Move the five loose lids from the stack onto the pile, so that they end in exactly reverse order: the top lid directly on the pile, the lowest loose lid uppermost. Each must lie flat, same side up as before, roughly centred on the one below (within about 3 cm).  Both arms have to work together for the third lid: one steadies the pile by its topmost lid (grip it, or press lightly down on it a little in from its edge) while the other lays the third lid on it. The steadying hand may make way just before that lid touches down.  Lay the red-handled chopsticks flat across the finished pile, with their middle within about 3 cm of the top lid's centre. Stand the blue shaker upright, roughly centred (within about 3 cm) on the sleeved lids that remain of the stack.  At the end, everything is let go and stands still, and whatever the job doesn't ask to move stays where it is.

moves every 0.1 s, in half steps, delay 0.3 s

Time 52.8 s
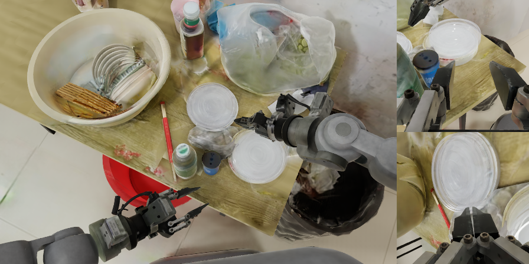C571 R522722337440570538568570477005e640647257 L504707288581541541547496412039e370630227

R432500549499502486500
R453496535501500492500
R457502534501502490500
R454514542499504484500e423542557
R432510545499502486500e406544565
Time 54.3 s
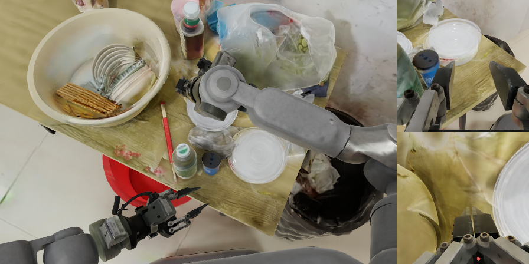C571 R489733361465586538584547472005e596670293 L504707288581541541547496412039e370630227

R533502489
R531500487
R531498487
R531498487
R531498489e524506480
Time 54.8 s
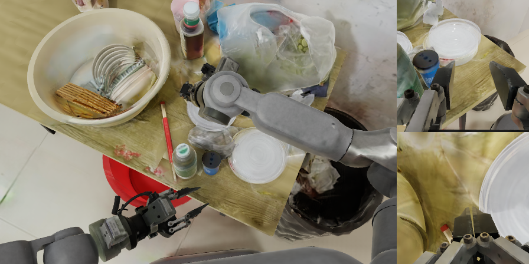C571 R492737360466586538584546472005e598671291 L504707288581541541547496412039e370630227

R531500489e524506478
R525490490
R520478494
R522480494
R529490491
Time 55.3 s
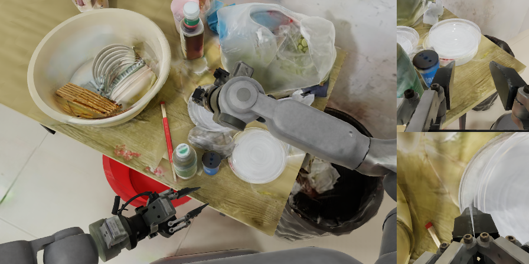C571 R500736356466586538584546472005e605670286 L504707288581541541547496412039e370630227

R531478489
R529462487
R543450490503498514523
R557450489506496526523
R575468487505496530517
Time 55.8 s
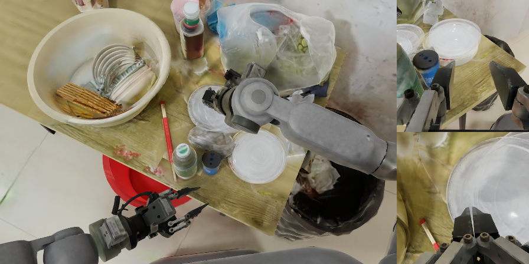C571 R506732353466586538584546471005e612667282 L504707288581541541547496412039e370630227

R569476484505494534505
R579490485505498532500e581450400
R583498482503498530500e566446407
R565506484500498520500
R569516490502500520500
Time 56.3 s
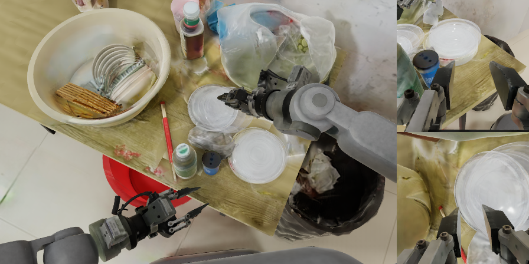C571 R518721350442571539570568479027e632657266 L504707288581541541547496412039e370630227

R563512488505496530500
R560524492501500516500
R546534496499500514500
R530528495502496524500
R538540496502500520500
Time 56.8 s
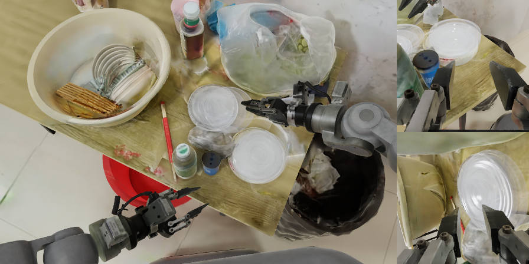C571 R531720345424553538551585485027e643647251 L504707288581541541547496412039e370630227

R526538498501500514500
R514534497499500512500
R508528501499500510500
R508526499501500506500
R508520501501500506500
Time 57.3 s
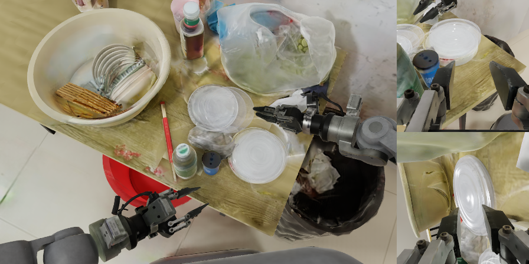C571 R537726344415538537536593488027e643648248 L504707288581541541547496412039e370630227

R506520501501498508500
R506520501501500508500e493508515
R506518501501500506500e495502514
R504512502
R505506506
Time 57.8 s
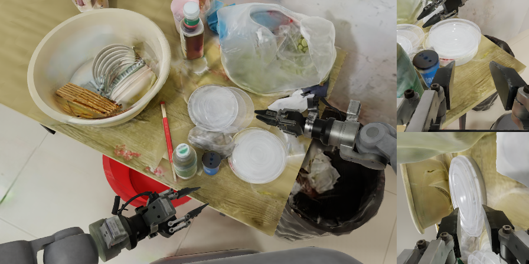C571 R538730344412530536528595489027e641653249 L504707288581541541547496412039e370630227

hold
hold
hold
hold
R490502505
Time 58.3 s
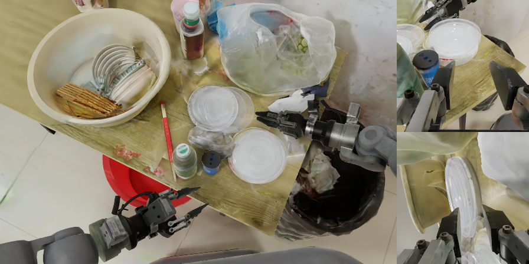C571 R539732344411529536527596489027e640654250 L504707288581541541547496412039e370630227

R483504508500502498500
R477504510
R473500511
R479498508
R487498507
R494498505500500500473e499494512
R496498502500500502473e501492510
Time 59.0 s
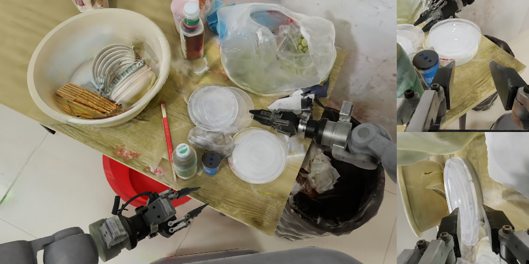C571 R535733346412530537528596489027e639656252 L504707288581541541547496412039e370630227

R502500500500500500482
R504506500500500498486
R504506500500500498486
R504508500500500498486
R504476500502500502490
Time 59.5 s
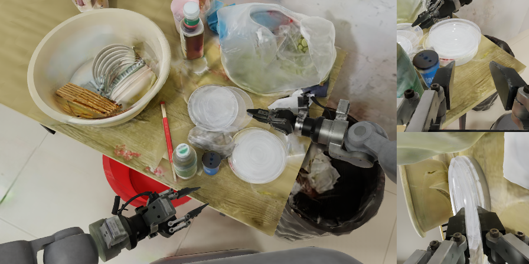C571 R533732346411528537526596490014e639655253 L504707288581541541547496412039e370630227

R502442500503502506490
R493416493503500508490
R486410483505498510489
R489442487505500508490
R493476495502500504490
R494490499500498502490
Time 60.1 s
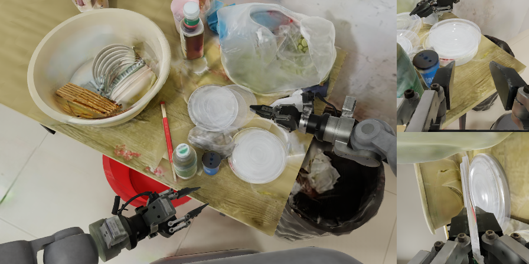C571 R533721346411525538523597491010e641650252 L504707288581541541547496412039e370630227

R496490500
R496492502
R496492502
R498492502
R498494502
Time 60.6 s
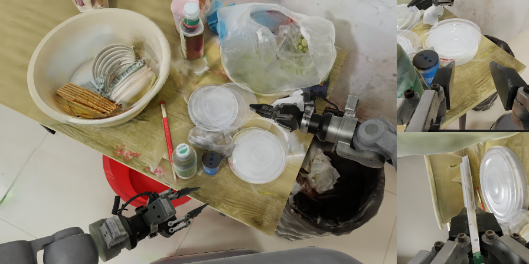C571 R532717344410523537522597492010e643648251 L504707288581541541547496412039e370630227

R498496500
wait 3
R514494475
R527488449
R531496449
R529498445
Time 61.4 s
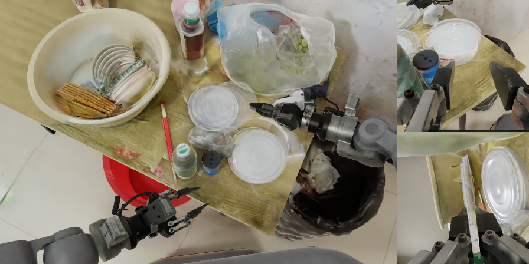C571 R533715344410522537521598492010e643646250 L504707288581541541547496412039e370630227

R532492439498502500491
R538494432
R527500449
R527500449
R533494441
